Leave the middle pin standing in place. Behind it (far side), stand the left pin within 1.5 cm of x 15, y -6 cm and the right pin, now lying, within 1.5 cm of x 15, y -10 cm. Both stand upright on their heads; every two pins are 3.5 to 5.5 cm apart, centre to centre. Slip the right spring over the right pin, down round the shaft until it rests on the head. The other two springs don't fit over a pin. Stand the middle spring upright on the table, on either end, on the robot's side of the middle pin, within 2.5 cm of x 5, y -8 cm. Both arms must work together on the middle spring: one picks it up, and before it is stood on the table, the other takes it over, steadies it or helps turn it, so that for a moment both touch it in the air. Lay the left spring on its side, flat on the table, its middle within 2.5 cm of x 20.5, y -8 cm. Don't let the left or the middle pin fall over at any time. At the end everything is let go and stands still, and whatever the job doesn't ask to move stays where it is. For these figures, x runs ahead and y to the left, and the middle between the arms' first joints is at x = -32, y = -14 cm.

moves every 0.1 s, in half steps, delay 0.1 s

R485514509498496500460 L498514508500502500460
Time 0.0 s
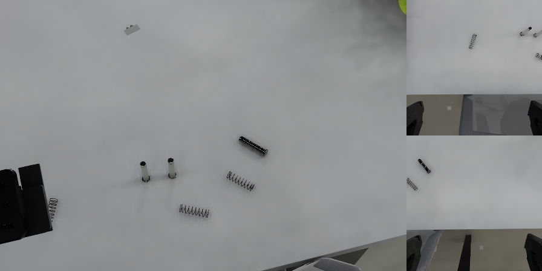C558 R577626338488589545597500525090 L444628305490590543597498525090

R471528517496490499460 L495526513500504500460
R455546530492484498465 L493540521500508500465
R444556539492482498485 L491542527500510500486
R451550539494484499492 L493536529502510500492
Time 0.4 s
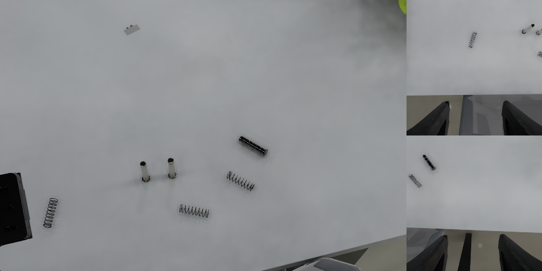C558 R572631340486590541595500532040 L444632305491590542597498524041

R450550541497484497500 L492538533502512500500
R448548542497484497500 L492542533504512501500
R443552543497482497500 L491546535504512501500
R441558545495482497500 L491550537504514501500
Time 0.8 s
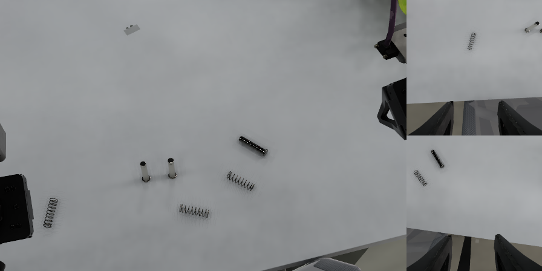C558 R564639345483592535591501541036 L442639309493591541598499520037

R441558545495480497500 L490550541504514501500
R441558545495480497500 L489550543504514501500
R440558542497478495500 L490550541504514501500
R439554544497478495500 L490552541504514501500
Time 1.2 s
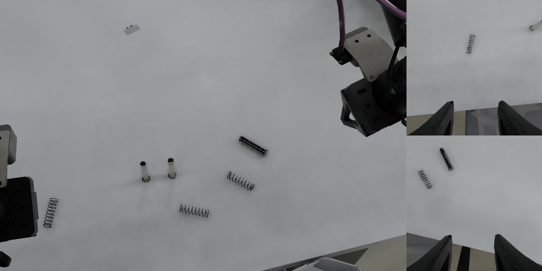C558 R555649351482594528587502550036 L441648313495591540599499515037

R437550544499476496500 L490552541504516501500
R439548546499476496500 L490552541504516499500
R436546548499476496500 L490554541504516499500
R436544548499476496500 L490552539504514499500
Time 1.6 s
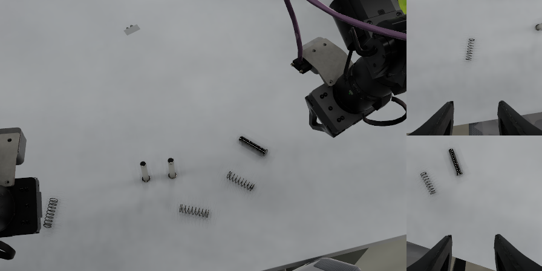C558 R545661357482596521580502560036 L439658319498592540600499509037

R435546545499476496500 L490554539504514501500
R437550544497476495500 L490554539504514501500
R438548540497476495500 L491554537504514501500
R438550540497476495500 L491554537504514499500
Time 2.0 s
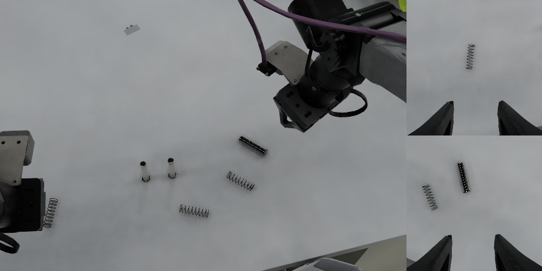C558 R536668363482597517574502568036 L438666323499592540600499504037

R439552538495476495500 L492556537504514499500
R444546533495478495500 L493552535504514499500
R450548526494478492500 L493552533502512499500
R459548516492482492500 L494546530502510499500
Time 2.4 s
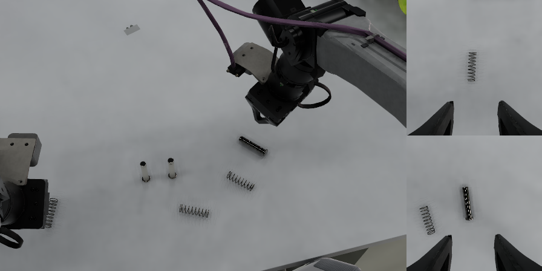C558 R527676371483597514566501575036 L436675327502592539600499499037

R466546510490484489500 L497542526502510499500
R481534501490488491500 L499528518504508499500
R489532495490490489500 L502526517504506499500
R494528492490492489500 L502526515502506499500
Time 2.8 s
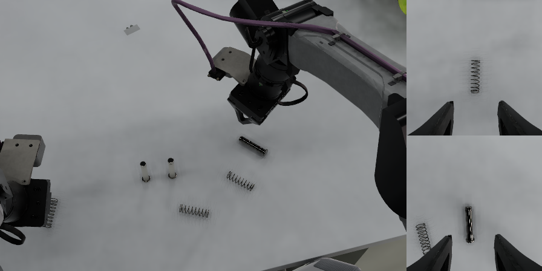C558 R521682374484598511561501579036 L435681330502592540600499496037

R491530494490494489500 L503530513500506498500
R492532492488494489500 L503530511499506498500
R494528490488496489500 L504522509
R499526489490496489500 L504522509
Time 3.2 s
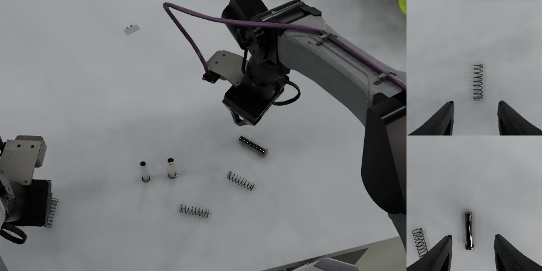C558 R520686375487599509560501580036 L434684332502592540600500495037

R499524487490496489500 L506522510
R499526487490496489500 L506524510
R499524487490498489500 L506522508
R502520486490498491500 L507518506
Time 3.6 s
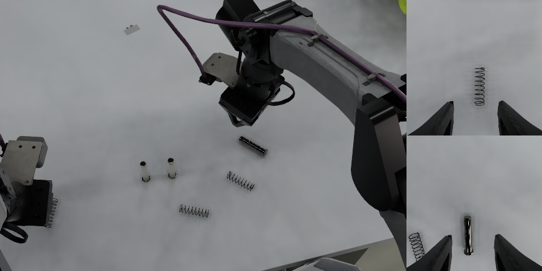C558 R519688376489599507559500581036 L434686333502591540600500495037

R504516485492498492500 L510514502
R503512486493498494500 L510512501
R503510486493498494500 L510512501
R502510486493498494500 L509512498
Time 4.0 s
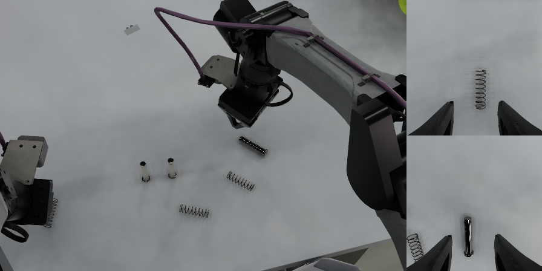C558 R519689376491599506559500581036 L434687333502591541600500495037

R502510486493498494500 L509512498
R501510488495498497500 L509512498
R501512488495498497500 L509512498
R501512488495498497500 L509512498
R502512486493498496500 L509510498
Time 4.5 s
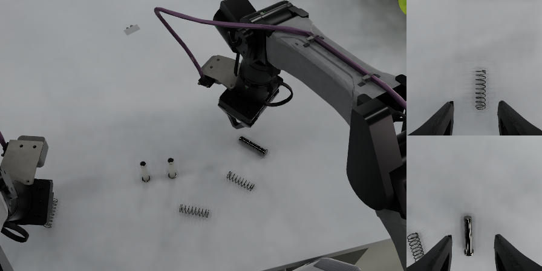C558 R519689376491599506559500581036 L434687333502591541600500495037

R503512486493498494500 L508506500
R503512486493498494500 L506502501
R501512488493498496500
R501512488495498497500
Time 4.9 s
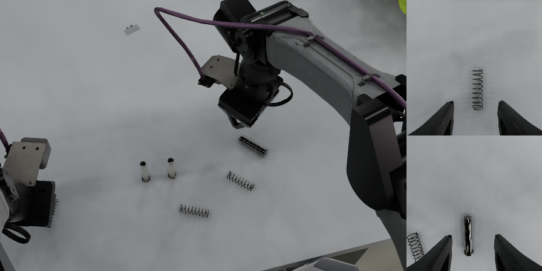C558 R519689376491599506559500581036 L434688333503592540600499494037

R501512488495498497500
R504522485490498491500 L502510500
R507532481487500486500 L502522500
R507546479482500481500 L503534503
R511556474479500478500 L503538505
R511544472482502481500 L500524506
